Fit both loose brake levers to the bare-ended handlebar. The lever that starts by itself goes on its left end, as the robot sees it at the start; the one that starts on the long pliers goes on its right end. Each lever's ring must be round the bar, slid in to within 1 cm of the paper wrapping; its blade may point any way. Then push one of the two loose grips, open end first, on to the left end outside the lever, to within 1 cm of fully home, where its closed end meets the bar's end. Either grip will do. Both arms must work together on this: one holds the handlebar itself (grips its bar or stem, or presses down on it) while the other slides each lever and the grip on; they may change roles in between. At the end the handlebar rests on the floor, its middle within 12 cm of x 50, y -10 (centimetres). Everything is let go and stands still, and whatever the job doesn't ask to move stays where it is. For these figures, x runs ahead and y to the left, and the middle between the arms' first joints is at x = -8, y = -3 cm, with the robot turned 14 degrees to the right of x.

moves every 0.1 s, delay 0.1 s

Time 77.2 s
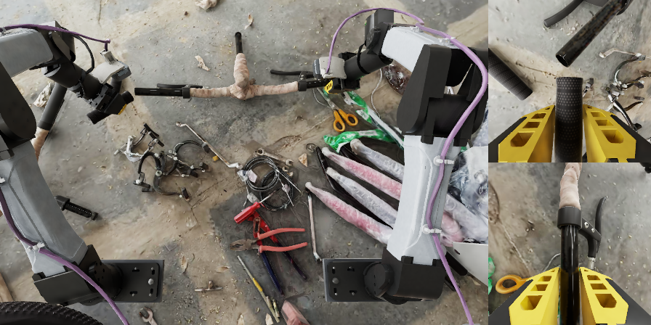C575 R562682358456589512490482598022 L417674336530595500576476440032

L506506507501497501490
L507506509502497501490
L506506513502497501490
L504505517503497501490
L502504516503497501490
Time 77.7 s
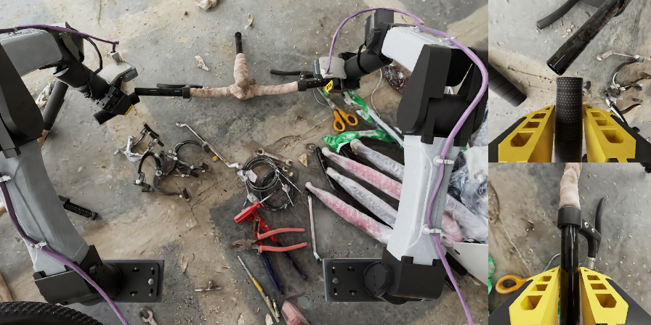C575 R562682358456589512490482598022 L421676336530595499576476440032

L500503515504502501490
L500504515505508501490
L500504515506510501490
L500505516508516501490
L500506517510521501490
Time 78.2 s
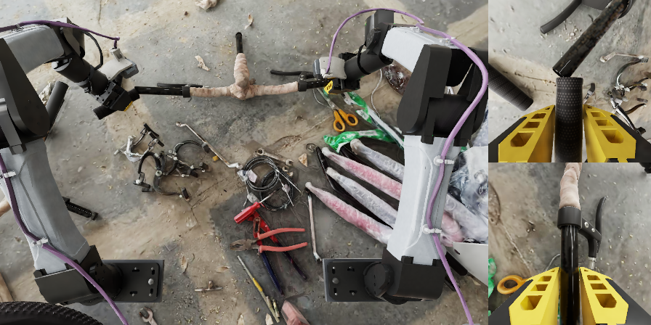C575 R562682357456589511491483598022 L420676339529596498573477436032

L500506519512525500490
L502506519513527500490
L504506519513528499490
L507506519513529499490
L510506517513529498490
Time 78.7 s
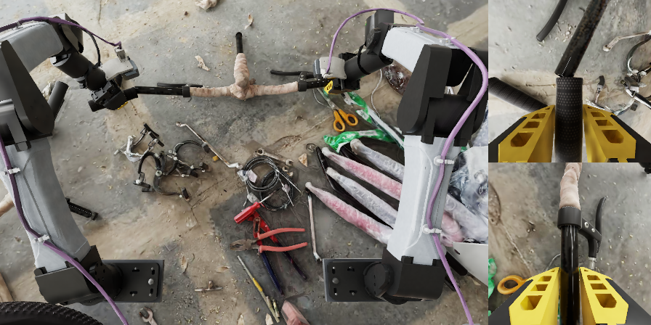C575 R562682357456589511491483598022 L417677343527596498552484416032

L513506516512528498490
L517507514511526497490
L521507513510525497490
L525508510508521496490
L528508509507517496490
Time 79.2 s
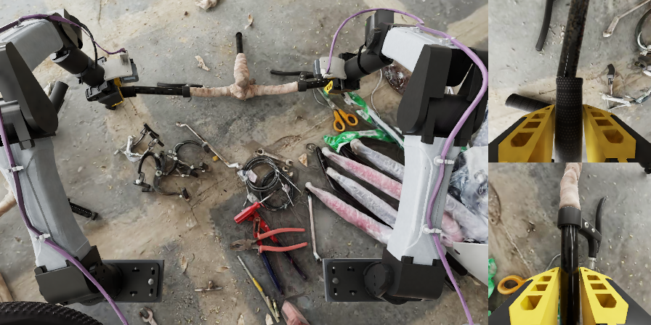C575 R562682357456589511491483598022 L416677346525597501527494404032

L531508508506515496490
L532509507504513496490
L532509506503510495490
L532508505502508495490
L532509504502507494490
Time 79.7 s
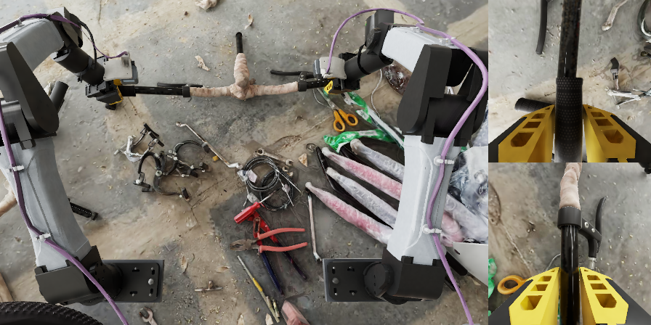C575 R562682357455589511491483598022 L415677347524597502517498401032

L532509504502506494490
L532509504502506494490
L533509504501506494490
L532509504501506494490
L532509504501505494490
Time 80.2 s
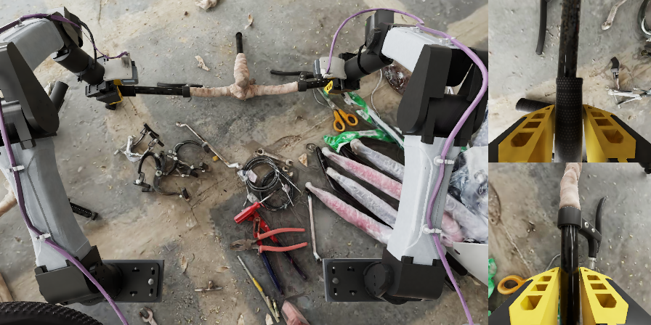C575 R562682357455589511491483598022 L415677347524597502516498401031

L529508503501504494490
L525507502501503494490
L521506502501502494490
L518505501500502494490
L514504500500501494490
L511503500500500494490
L507502499500499494490
L504502498499499494490
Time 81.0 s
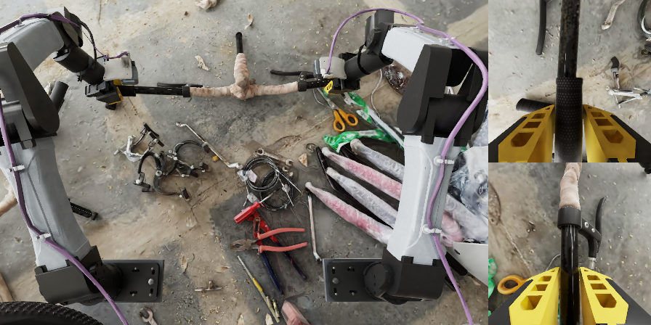C575 R562682357455589511491483598022 L415677347524597502515498401031

L500501498499498494490
L499500498499498495490
L500499495498490496490
L503499493496483496490
L505499490494476497490
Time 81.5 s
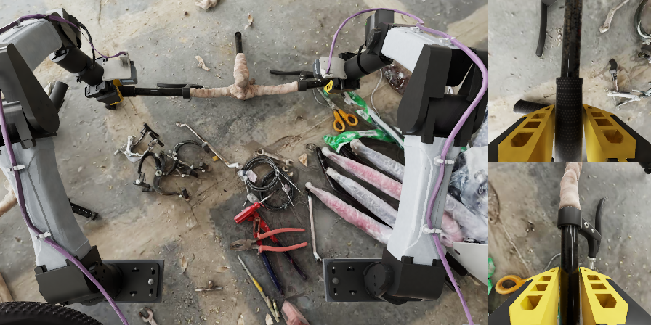C575 R562682358455589512490482598022 L416678346528596501518496402031

L505497492494472498490
L504495494493471500490
R501501498498502499490 L503495497493470501490
R501501498497502499490 L504495499494470501490
R501501498498502499490 L505495501494470502490
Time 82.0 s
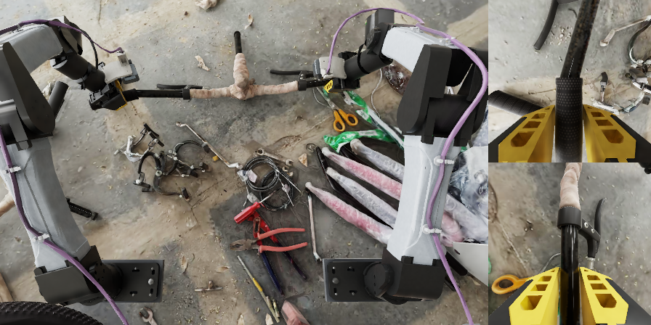C575 R562682358455589513488480597022 L418678342531595499544485411031

R501501498 L504496505496476502490
R501501498 L504496508497479502490
R501501498 L504497509500486502490
R501501498 L503498512502493502490
R501501498 L503499515506503502490
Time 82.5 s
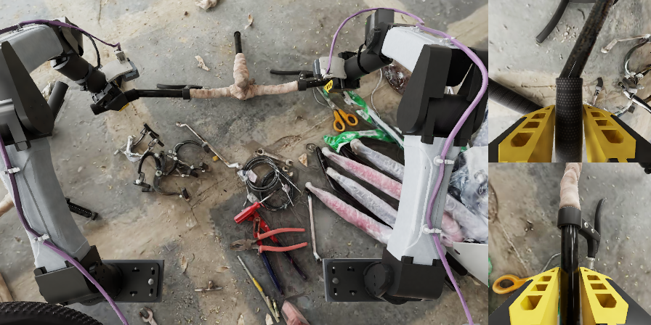C575 R562682358455589513489481597022 L418678341531595498556480420031

L503499518508511502490
L504500520510518502490
L505501520512523502490
L508502519513526502490
L511502518513527501490
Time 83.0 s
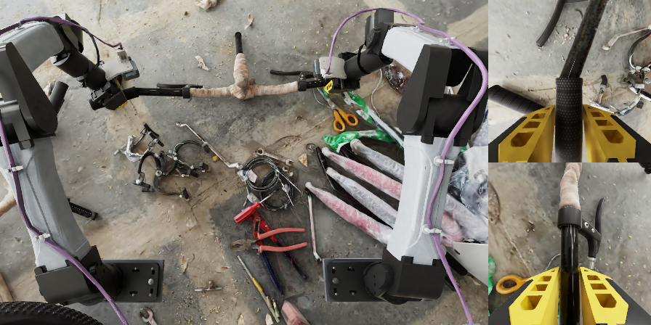C575 R562682358456589512490482598022 L417678344529596498546484413031

L514503516512526500490
L517503514511524500490
L516503511508518499490
L517503510507514499490
L516502509506511499490
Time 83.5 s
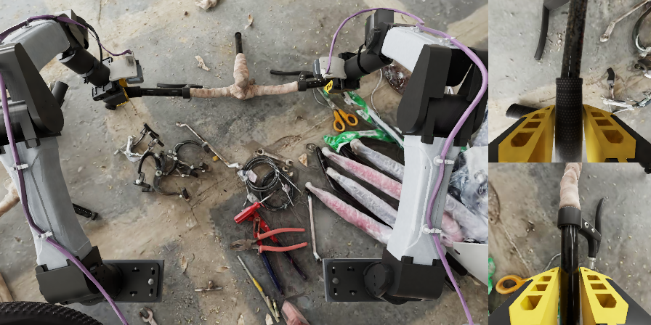C575 R562682358456589512490482598022 L420679347528596500521493403031

L515502509506510499490
L512502508505507498490
L510501507504505498490
L507501507504503498490
L505500506503501499490
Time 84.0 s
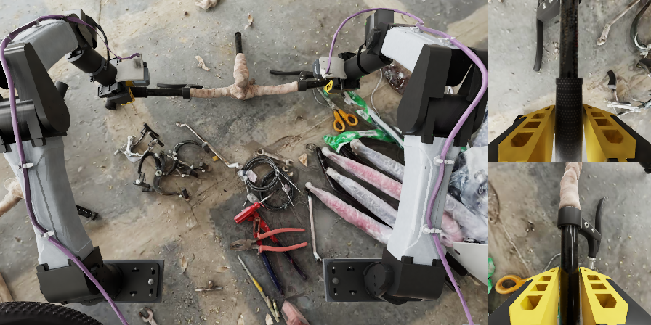C575 R562682358456589512490482598022 L423679347528596499512496401031

L504500506503501499490
L504500506503501499490
L503500506503501499490
L502500505
L502500504
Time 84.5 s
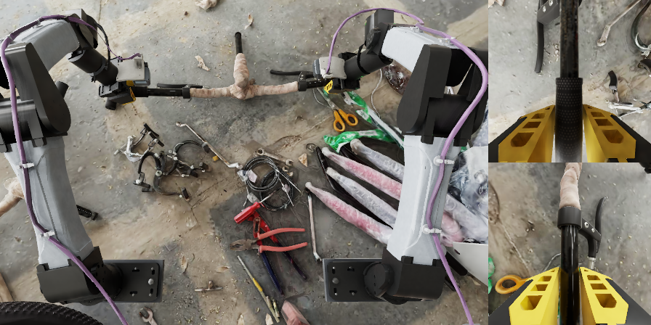C575 R562682358456589512490482598022 L424679348528596500511497401031

L502500504
L502500504
L502500504
L502500503
L502500502
L502500502
L502500502
L502500501
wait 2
L503499500500500500508
L505498500
L511499500
L517500500
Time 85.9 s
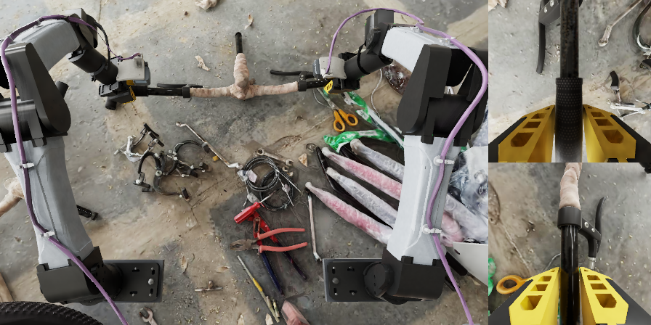C575 R562682358456589512490482598022 L424679348529596501510498401032

L523502501
L527501501
L526501500
L520501499499497501500
L511499499498496502500
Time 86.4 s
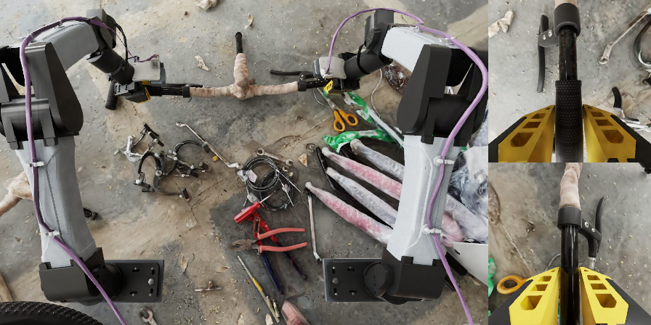C575 R562682357456589512491483598022 L435681350530595502506500400032

L507499498498495503500
L506498498498495503500
L509499498498496503500
L510499498497496503500
L509499498497496504500
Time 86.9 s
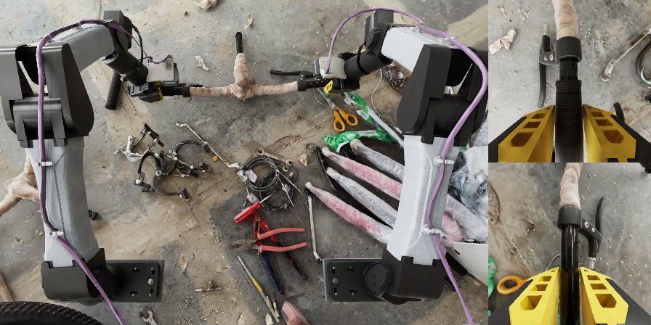C575 R562682357456589512491483598022 L443683351531595503507501400032

L503499497497496503500
L505499498497497503500
L505500497497497502500
L508500497497497502500
L508500497497497502500
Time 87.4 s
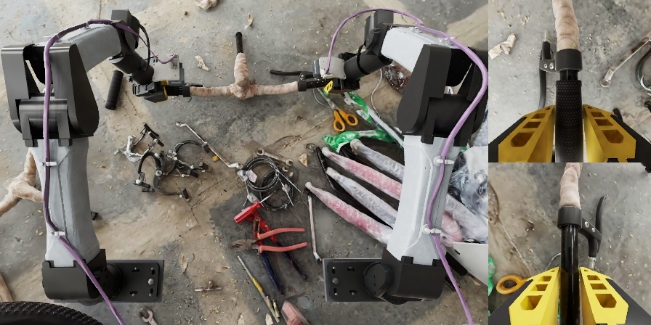C575 R562682358456589512491482598022 L445683351530595503508500400032

L510500497497497502500
L513501497497498501500
L516501497497498501500
L519501497497498501500
L520501497497498501500
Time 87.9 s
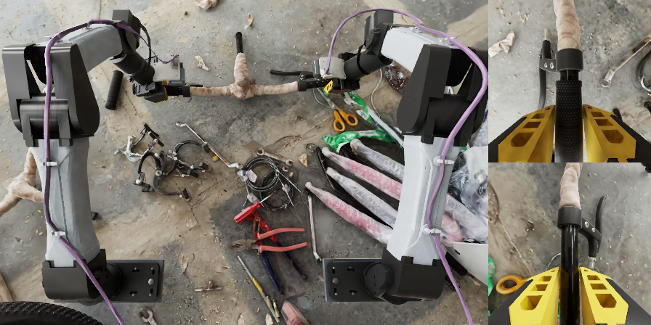C575 R562682358456589512491482598022 L445683351529596502509500400032

L519501497
L519501497
L519501498
L520500498
L520500498
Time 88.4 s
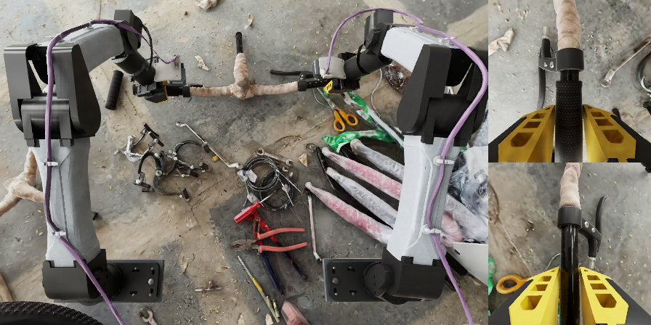C575 R562682358457589512490482598022 L445683351527596502510500400032

L519500498
L519500498
L519500498
R500500500 L510500499499500499500
R500501500500500500490 L500499501500500500500
R500501500500500500527 L501499501500500500530
R500501500500500500527 L502499501500500500530
R500501499499501500522 L499499499499500501518
R507501500499503500500 L490501495497498503500
R514501500499505500500 L485501494496497504500
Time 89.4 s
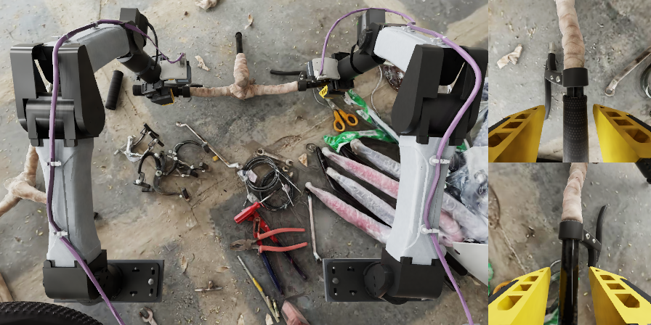C575 R558682358456589511486481597048 L450683353531595506507503400061

R514501500499505500500 L484501494496497504500
R518479499499504500500 L482479493496498504500
R519457498499503500500 L480457492496498504500
R519437496 L478436493497498504500
R517418497 L480416498500499504500
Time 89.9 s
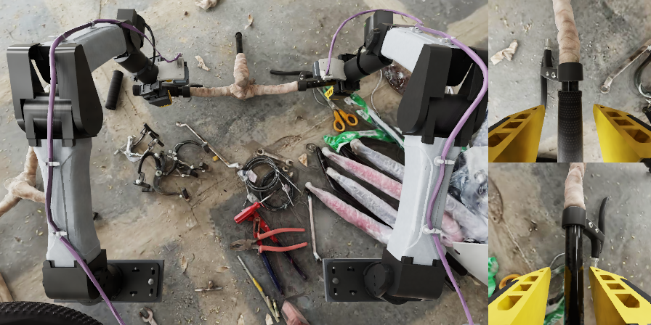C575 R563681356457589510490484598048 L448681351531595502509499400061

R511430500 L485424503502500504500
R505450501 L489445501502501504500
R500473497 L491471494499501504500
R498485495 L492486489497501504500
R498486497 L492488491498501504500
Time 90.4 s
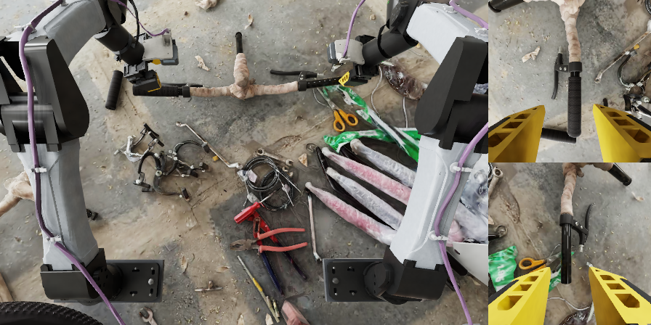C575 R567665357457589512490482598048 L446664353530595505510502401061

R498486498 L492488493499501504500
R498486501 L493488495499501503500
R499486503 L494488497
R499487505 L496491499
R499490504 L498494501
